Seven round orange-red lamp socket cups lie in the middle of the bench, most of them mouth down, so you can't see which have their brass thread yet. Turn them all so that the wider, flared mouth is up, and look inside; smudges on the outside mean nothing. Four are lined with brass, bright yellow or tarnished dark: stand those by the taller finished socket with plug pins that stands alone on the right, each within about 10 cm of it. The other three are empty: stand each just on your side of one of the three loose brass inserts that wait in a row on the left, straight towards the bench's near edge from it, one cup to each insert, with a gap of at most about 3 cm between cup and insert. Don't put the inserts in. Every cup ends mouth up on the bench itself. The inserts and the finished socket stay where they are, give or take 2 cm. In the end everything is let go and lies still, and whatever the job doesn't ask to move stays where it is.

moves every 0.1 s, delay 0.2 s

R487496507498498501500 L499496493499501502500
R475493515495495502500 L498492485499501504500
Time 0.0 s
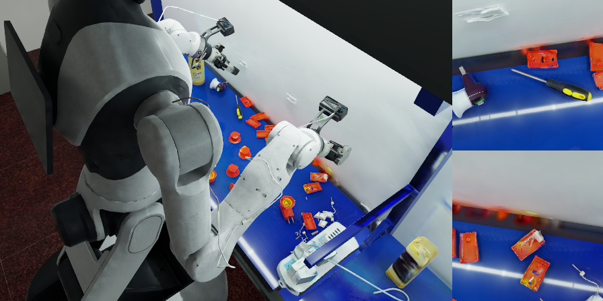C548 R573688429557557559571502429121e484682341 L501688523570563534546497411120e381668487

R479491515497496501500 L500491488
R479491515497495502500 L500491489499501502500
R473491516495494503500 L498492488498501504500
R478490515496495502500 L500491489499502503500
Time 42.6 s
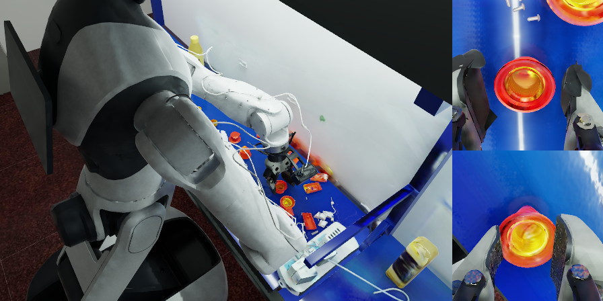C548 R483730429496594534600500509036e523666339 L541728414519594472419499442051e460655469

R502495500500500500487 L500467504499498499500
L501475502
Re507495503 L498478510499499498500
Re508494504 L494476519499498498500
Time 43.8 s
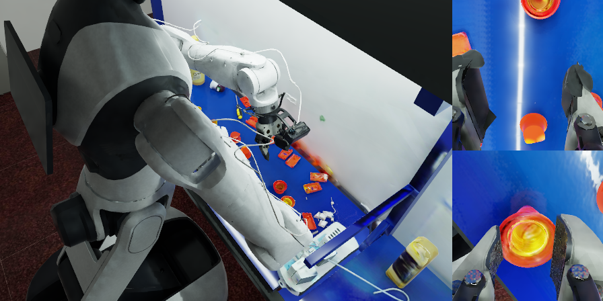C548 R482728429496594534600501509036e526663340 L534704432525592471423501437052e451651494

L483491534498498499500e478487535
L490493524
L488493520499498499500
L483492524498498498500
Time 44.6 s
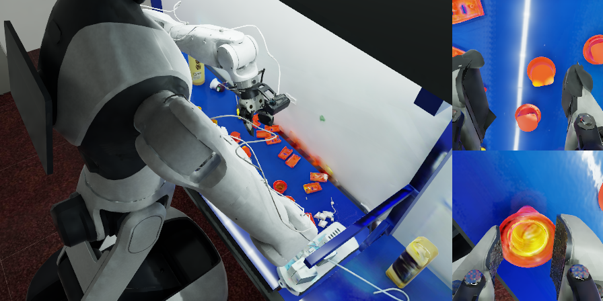C548 R483728429496594534600501510036e528662342 L523699450529591469425501434052e436647510

R500485501 L481495527499497499500
R501484502 L479495523498498499505
R501483501 L477495524498498498505
R501487501e510491506 L484498519
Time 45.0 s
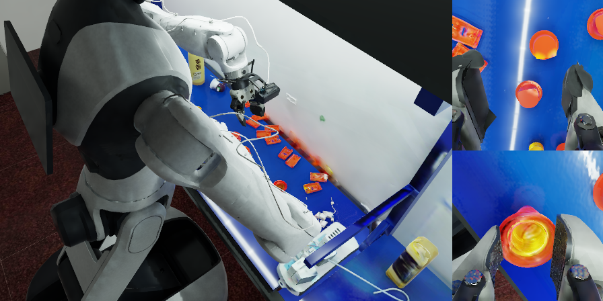C548 R482723429496594533599501510036e530660343 L516697459531589468427501432053e427643516

R501494501e510491506 L484498515498498498500
R502499501 L481496516497498498500
L478497521498497498500
L480497517498497498500
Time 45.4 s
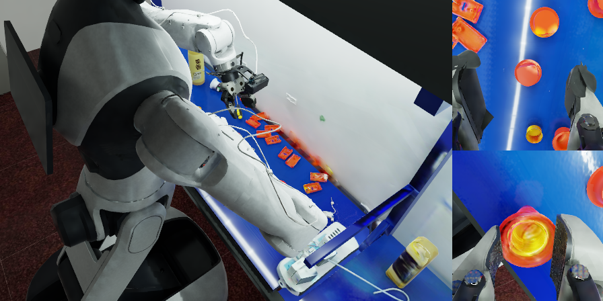C548 R483719429496594534600501510036e532658345 L509695466535588467429501429057e415640520

L481498515497497498500
Re506494504 L483498513497497498500
Re507493505 L485498512498497498500
L486498510498497498500
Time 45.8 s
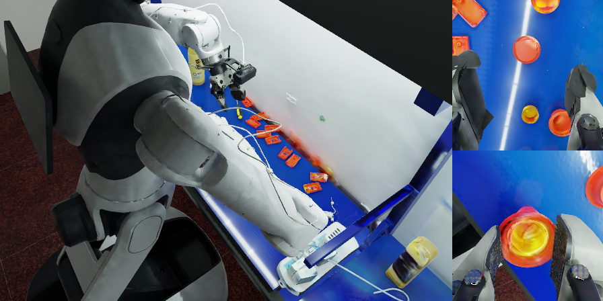C548 R482719429496594533600501509036e533657345 L501694474540585466433501426057e402636522

L487499509498497498500
L487499508498497498500
L489499507497497498500
L490499506497497498500
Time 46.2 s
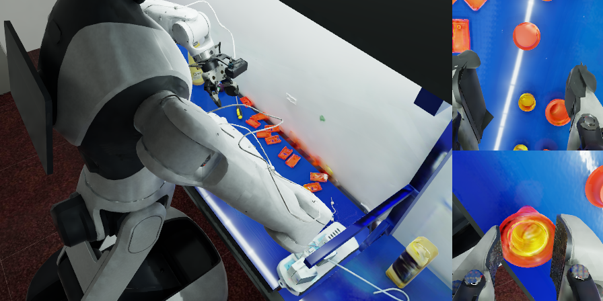C548 R483719429496594534600501510036e534656346 L496693477544583465436501423057e394632523

Re504495504 L493500503
Re505495504 L494500503499498499500
L495499503498497498500
L495500503
